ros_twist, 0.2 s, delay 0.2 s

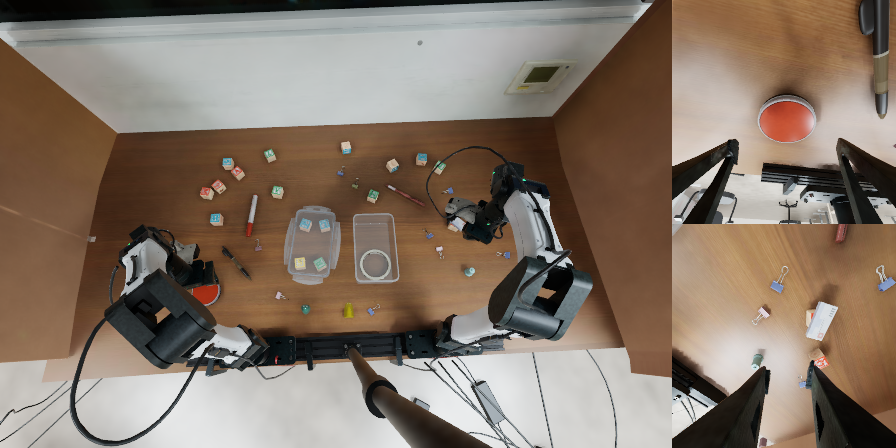R 283 -346 127, 0 1 -100, 83 -56 0, 36. L 180 419 65, -16 -3 -99, 19 -98 0, 95. Camera 15 41 918, 36 -2 -93, -5 -100 0

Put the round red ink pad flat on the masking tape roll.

right_twist: {linear: {x: 0.000, y: 0.000, z: 0.000}, angular: {x: 0.00, y: 0.00, z: 0.00}}
right_gripper: {position: 0.035}
left_twist: {linear: {x: 0.000, y: 0.000, z: 0.000}, angular: {x: 0.00, y: 0.00, z: 0.00}}
left_gripper: {position: 0.096}
